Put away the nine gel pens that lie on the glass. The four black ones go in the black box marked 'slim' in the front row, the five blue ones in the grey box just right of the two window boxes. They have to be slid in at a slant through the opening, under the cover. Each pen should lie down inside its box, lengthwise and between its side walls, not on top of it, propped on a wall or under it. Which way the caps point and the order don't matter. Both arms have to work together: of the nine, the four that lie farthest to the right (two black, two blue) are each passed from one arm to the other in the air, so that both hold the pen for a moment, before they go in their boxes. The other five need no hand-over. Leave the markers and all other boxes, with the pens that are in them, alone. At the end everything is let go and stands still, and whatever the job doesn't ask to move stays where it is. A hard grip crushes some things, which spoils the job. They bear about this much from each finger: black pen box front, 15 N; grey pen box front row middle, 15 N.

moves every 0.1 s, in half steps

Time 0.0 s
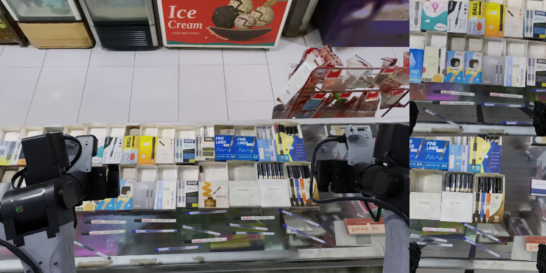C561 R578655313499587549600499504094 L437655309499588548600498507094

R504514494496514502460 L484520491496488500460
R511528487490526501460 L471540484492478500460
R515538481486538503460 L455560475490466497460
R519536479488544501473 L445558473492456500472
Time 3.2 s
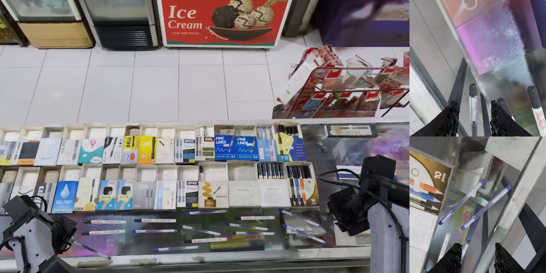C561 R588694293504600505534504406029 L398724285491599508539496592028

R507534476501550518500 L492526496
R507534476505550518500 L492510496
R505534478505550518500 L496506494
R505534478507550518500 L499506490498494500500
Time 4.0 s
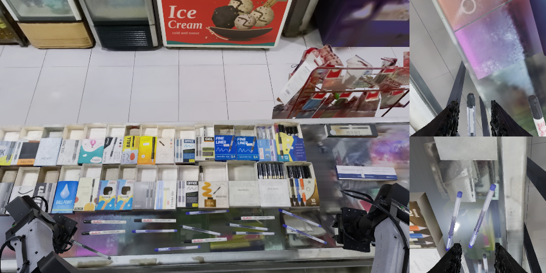C561 R591708286491599508485507401029 L397726286490599509539495592028

R505548486511550517500 L503508488496494498500
R503554490511538513500 L503508488496496498500
R500548498510528509500 L503508488496496498500
R502540504510520507500 L503506488
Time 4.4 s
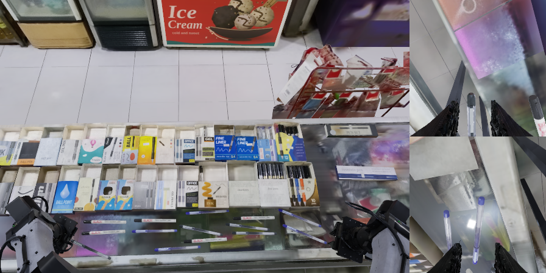C561 R591718284487598513467508406029 L397726286490599509539495592028

R502532506508516504500 L501506490
R502524504506512504500 L501506490
R498524502504508506500 L501506490
R496522498502508506500 L501506490
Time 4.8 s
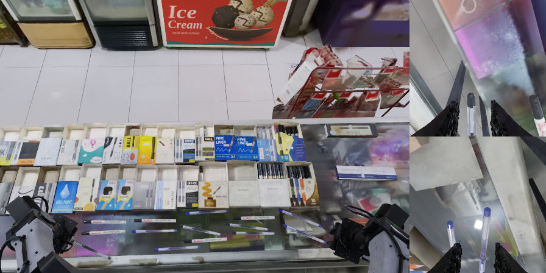C561 R592722285489598517464512407029 L397726286490599509539495592028

R492522496500506506500 L501506490
R492522496500506506500 L501504490
R492522496500506508500 L500504492
R492522496498504508500 L502502494
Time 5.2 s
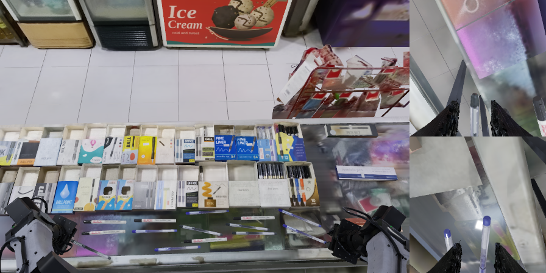C561 R592725285489598517464512408029 L397726285490599508537496593028

R492516496498504508500 L502502496
R492510496500504506500 L502502496
R490506493500504506500 L502502498
R488506491498504508500 L502502496
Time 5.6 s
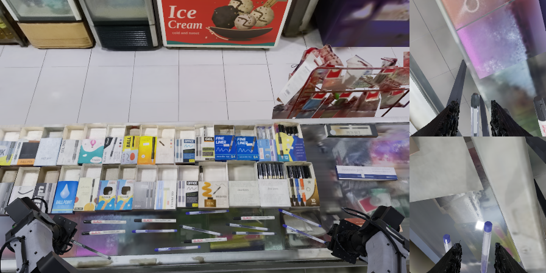C561 R593726285489598517464512408029 L397726285490599508537496593028

R488504491498504508500 L502502496
R488502491498504508500 L502502498
R488502491498504508500 L502502498
R488502491498504508500 L502502498
R488502491498504508500
R488502491498504508500
R488502491498504506500
R488502491498504506500
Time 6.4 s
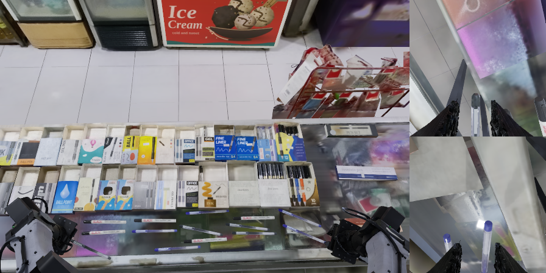C561 R592726285488598518463512408029 L397726285490599508537496593028

R490502491498502506500
R492502494
R492500494
R492500494
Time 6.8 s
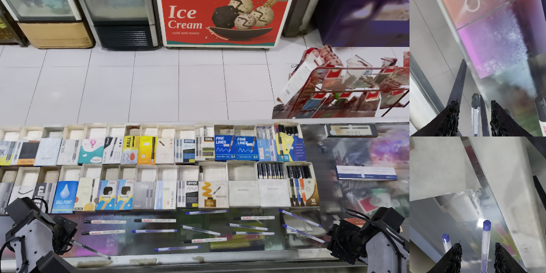C561 R592726285487597518462512408029 L397726285490599508537496593028

R492502494
R492502494
R492502494
R492502494
R492502494
R492502494
R494502494
R494500494
R496500496
R496500496
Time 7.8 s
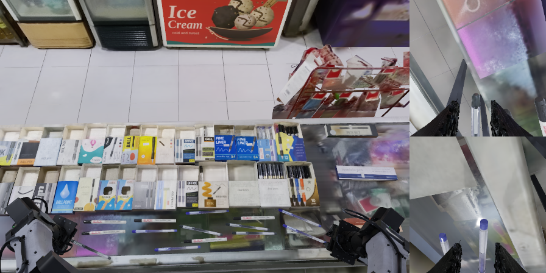C561 R592726285486597518462511408029 L397726285490599508537496593028

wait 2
R492510504492496506500 L510510499498492496500
R487520511487490511500 L518520495496484492500
R487522509485490511500 L520524493494486492500
R495512512492494508500 L518524493494490492500
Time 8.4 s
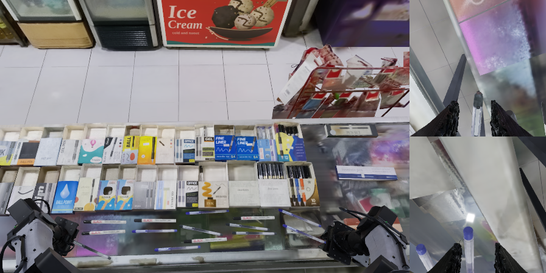C561 R589731283478597509463501407029 L398729284493600505531497595028

R503502510496496502500 L512520497494496494500
R504504508496498502500 L510520497494500494500
R502506508494498504500 L510520497494500494500
R502506506494498504500 L510518497494502494500
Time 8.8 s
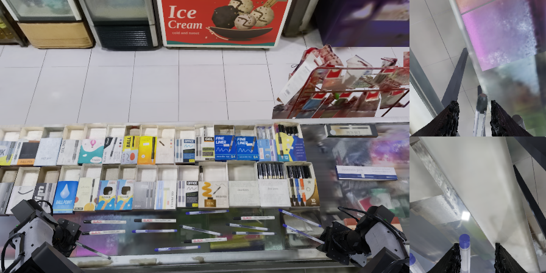C561 R588732283475597505463496407029 L400732283497600502529499596028

R504504508 L508512498
R500508506496496502500 L506506500
R498512502494496504500 L506506500
R496514502494496504500 L506506500
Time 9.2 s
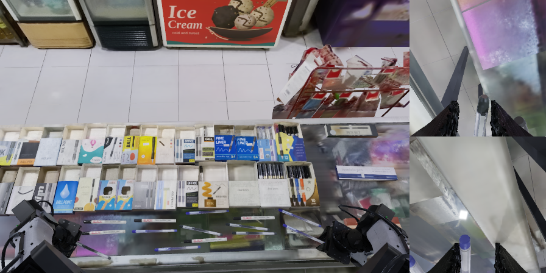C561 R588732283473596503463493407029 L400733282498600501529499596028

R496514502496496502500 L506506500498502498472
R496516500 L506506500498502498472
R496516500496496502471 L506506500498502498491
R496516500496496502471 L506504500498502498493
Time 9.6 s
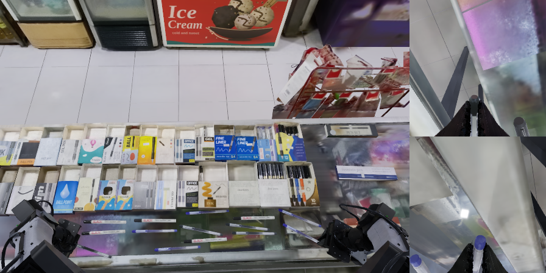C561 R588732284473596505463494407009 L400733282498600501529500596008

R492514492494496502490 L506504500498502498493
R493514490494496500493 L506504500498502498493
R493514490494496500493 L506504500
R493514490492496500493 L506504500
R493514490492496500493 L506504500
R493514490494496500493 L506504500
R493514490494496500493 L506506500
R493514490494496502493 L506504500
R493514490494496500493 L506504500
R493514490492496500493 L506506500
R506490502505496490493 L498480508506502506493
R517466515517496479493 L489456515513502515493
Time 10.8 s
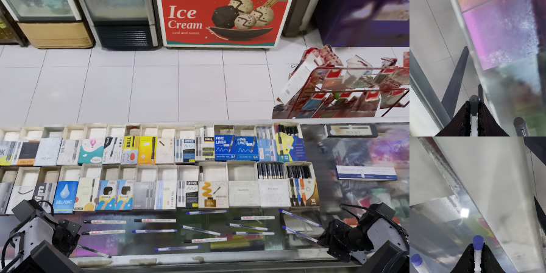C561 R588732284473596506463495407008 L400733283497600502529499596008

R513424519517496479493 L489418517513502515493
R511388521513496483493 L489384519511504513493
R480398527507492490493 L488386529507512512493
R454420533500490494493 L488402541505520512493
